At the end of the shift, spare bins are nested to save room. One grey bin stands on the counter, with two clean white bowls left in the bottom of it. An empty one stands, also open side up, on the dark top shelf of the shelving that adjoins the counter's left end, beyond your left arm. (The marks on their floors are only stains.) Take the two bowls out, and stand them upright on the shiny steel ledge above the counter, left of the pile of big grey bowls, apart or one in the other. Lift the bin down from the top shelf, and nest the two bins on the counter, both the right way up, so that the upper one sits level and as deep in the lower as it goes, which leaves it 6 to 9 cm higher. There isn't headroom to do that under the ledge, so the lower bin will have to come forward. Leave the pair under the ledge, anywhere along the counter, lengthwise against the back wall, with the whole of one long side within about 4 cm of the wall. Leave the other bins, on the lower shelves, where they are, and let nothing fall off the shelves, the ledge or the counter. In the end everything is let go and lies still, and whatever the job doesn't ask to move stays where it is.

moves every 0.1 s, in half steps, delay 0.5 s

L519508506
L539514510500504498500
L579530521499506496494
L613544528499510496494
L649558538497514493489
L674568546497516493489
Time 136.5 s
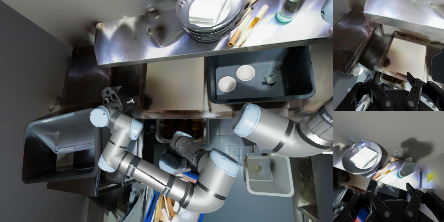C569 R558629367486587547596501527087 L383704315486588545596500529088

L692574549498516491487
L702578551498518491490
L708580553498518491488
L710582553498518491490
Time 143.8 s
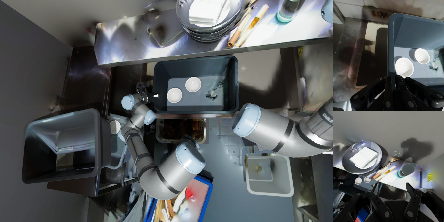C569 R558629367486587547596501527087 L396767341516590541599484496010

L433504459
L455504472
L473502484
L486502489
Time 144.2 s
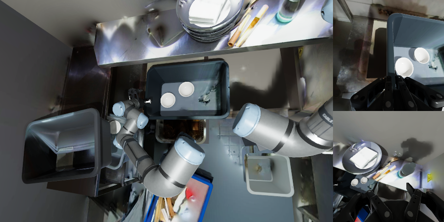C569 R558629367486587547596501527087 L385767333517590541599484495010

L500500500
hold
hold
hold
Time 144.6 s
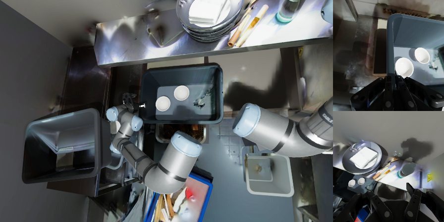C569 R558629367486587547596501527087 L377767328516589542599484495010

hold
hold
hold
hold
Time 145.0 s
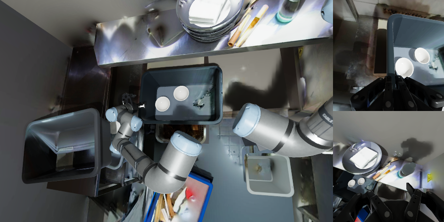C569 R558629367486587547596501527087 L376767328516589542599484495010

hold
L502500498500500500520
L500498498500500500520
L500498498500500500520
L500498498500500500520
L496480491500500500515
L494462482
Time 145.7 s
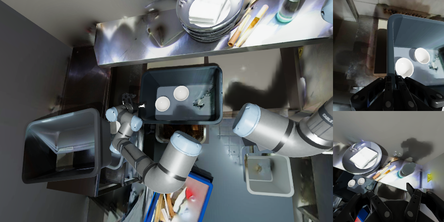C569 R558629367486587547596501527087 L376767328516589542599484495010

L496428472499502504500
L501398465498504508500
L552404495493512521500
L601418526489520532500
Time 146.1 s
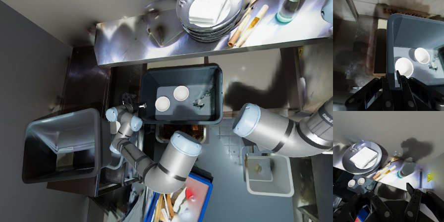C569 R558629367486587547596501527087 L377767328517589542599484495030

L646438556484528544500
L676450577483532552500
L691476580482534555500
L700498578484536558500
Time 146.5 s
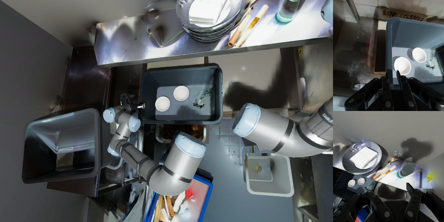C569 R558629367486587547596501527087 L377760325516590541599485494030

L699538565484534556500
L695570552487534552500
L692598539487532550500
L690618530486530548500
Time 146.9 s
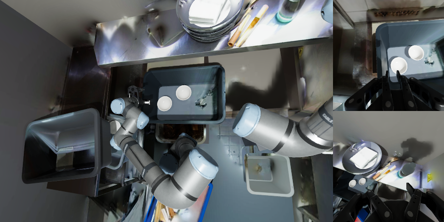C569 R558629367486587547596501527087 L392752330505594534599500484030

L679620524486528544500
L668620520487526542500
L638600515490522535500
L612582512492518529500
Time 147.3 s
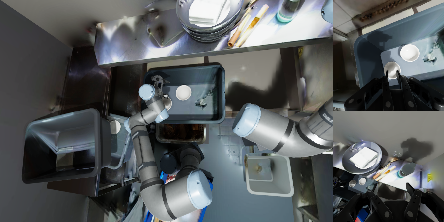C569 R558629367486587547596501527087 L418757339486595526592523467030

L576554510496512520500
L548532506497508512500
L525516505499504506500
L514508503
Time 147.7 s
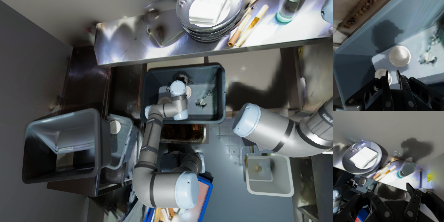C569 R558629367486587547596501527087 L437769341473593523583535457030

L505504503
L503502503
hold
hold
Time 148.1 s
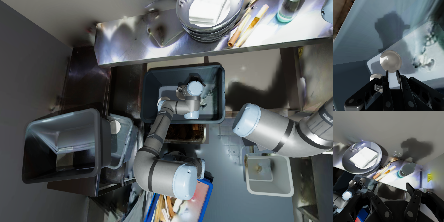C569 R558629367486587547596501527087 L447777342466591522577541451030

hold
hold
hold
hold
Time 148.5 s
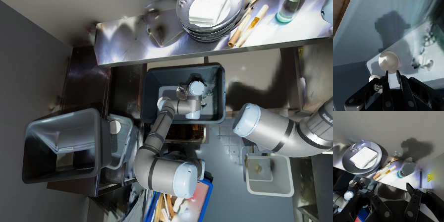C569 R558629367486587547596501527087 L449778342465591522576542450030

L514512501
L531524500
L534558503
L532588505
L517598508
L500602508
L490590508
L483578511
L484556507
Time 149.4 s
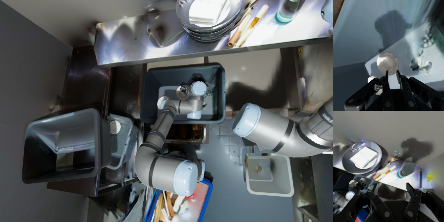C569 R558629367486587547596501527087 L451781343465591523576542450030

L489538504
L494522501500500500470
L496514499500500500470
L498508500500500500470
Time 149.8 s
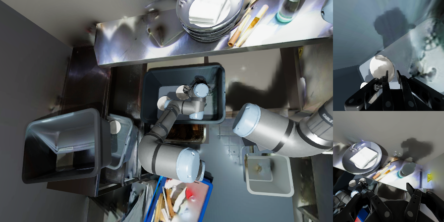C569 R558629367486587547596501527087 L452793345465591523576542450030

L498506498
L500504498500500500480
L500502498500500500494
L500490498498500500495
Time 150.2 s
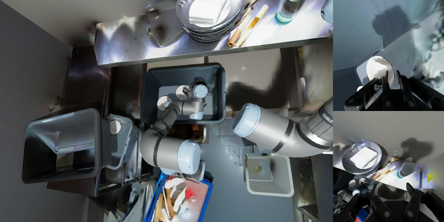C569 R558629367486587547596501527087 L451797345465591523576542450030

L500478498498500500495
L500454498
L500430500
L502414500
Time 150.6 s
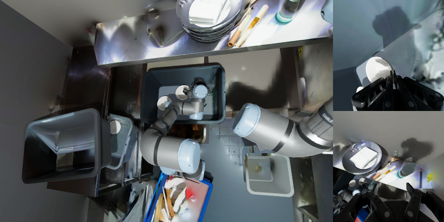C569 R558629367486587547596501527087 L451798346465591523576542451005

L502406502
L502414502
L502426502
L502446500
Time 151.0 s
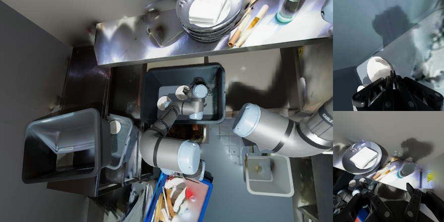C569 R558629367486587547596501527087 L450796345465591522576542450004

L502464500
L502478500
L502486500
L502490502
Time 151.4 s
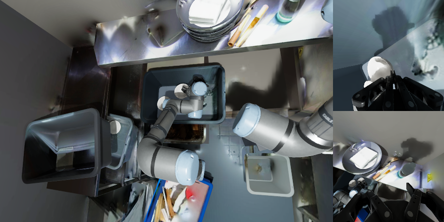C569 R558629367486587547596501527087 L450786345465591522576542450004

L502494502
L502496502
hold
hold
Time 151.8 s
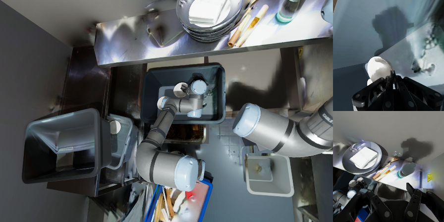C569 R558629367486587547596501527087 L450782345465591522576542450004

hold
hold
L499482496
L495462493500502502497
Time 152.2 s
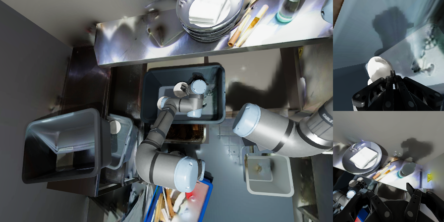C569 R558629367486587547596501527087 L451781345465591523576542450004

L493416484502504502497
L488378479502506502497
L484338472502510502497
L478310469502512502497
L470292467502516502497
L466282468503518503497
L459278471503524503497
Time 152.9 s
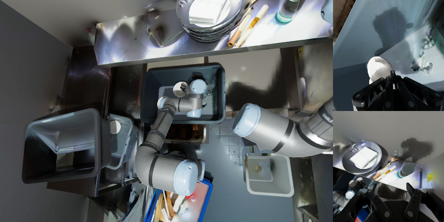C569 R558629367486587547596501527087 L451776345465591523576542450004

L453276473503528503497
L445276478503534505497
L439278481505540505497
L434278484505544505497
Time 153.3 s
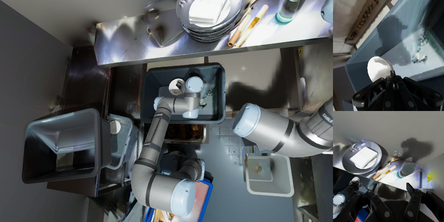C569 R558629367486587547596501527087 L448751341465590526572543446004

L429280487505546505497
L427282497505548505497
L425284506505548505497
L426308552505548505497
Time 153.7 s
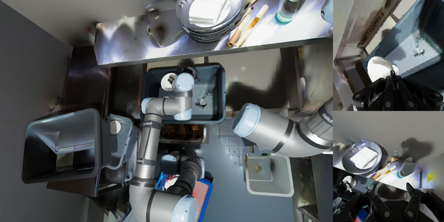C569 R558629367486587547596501527087 L442724339468589531564545438004

L425332592505548503497
L435384641503542503497
L441430678502534502497
L449468702502528500497
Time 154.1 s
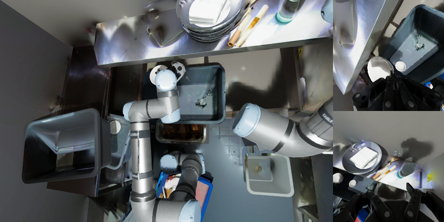C569 R558629367486587547596501527087 L434701338472588538552547429004

L456494716502524500497
L464524699500520500497
L470548678500516500497
L479568628500510500497
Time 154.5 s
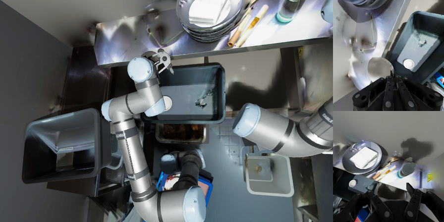C569 R558629367486587547596501527087 L425679350480587545535549420004

L486580585500506500497
L492576547
L497570524
L499552512
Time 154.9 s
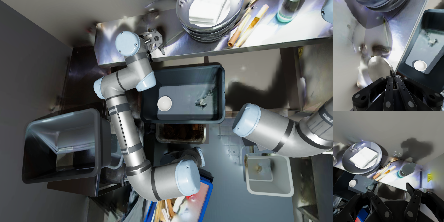C569 R558629367486587547596501527087 L421678372484587547528550418004

L501534506
L502522502
L502512502
L502508500
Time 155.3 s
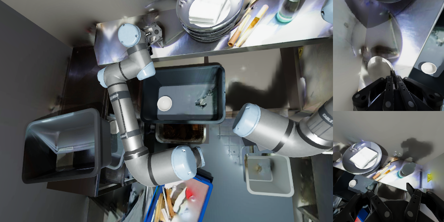C569 R558629367486587547596501527087 L419686384485587548525550417004

L502506500
L500504500
hold
hold
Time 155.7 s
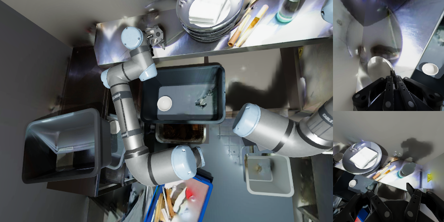C569 R558629367486587547596501527087 L418691385485587548525550417004

hold
L500500500500500500526
L500500500500500500526
L500500500500500500526
